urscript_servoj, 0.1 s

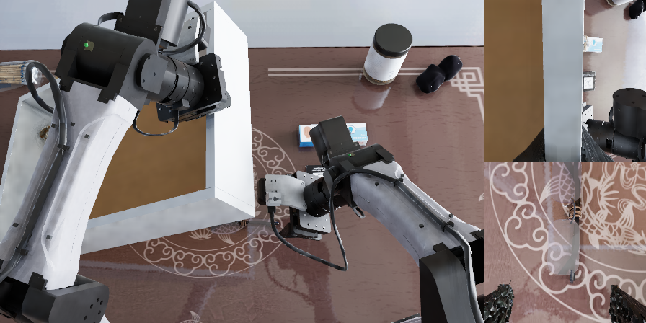R joints 15 89 52 -44 -32 -70, 245 -70 73, -2 53 -85, 100 -4 -5, 66. L joints -22 102 118 -78 19 -30, 354 26 307, 29 -47 -83, -3 -87 49, 15. Camera -4 -1 860, 42 0 -91, -5 -100 -2
servoj([0.2689, 1.5616, 0.8994, -0.7647, -0.5534, -1.2164]) # right
rq_move(76) # right
servoj([-0.3845, 1.7778, 2.0637, -1.3561, 0.3401, -0.5280]) # left
rq_move(215) # left

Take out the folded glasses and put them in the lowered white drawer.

servoj([0.3084, 1.5110, 0.8776, -0.7085, -0.5593, -1.1467]) # right
rq_move(79) # right
servoj([-0.3850, 1.7806, 2.0691, -1.3362, 0.3381, -0.5326]) # left
rq_move(255) # left
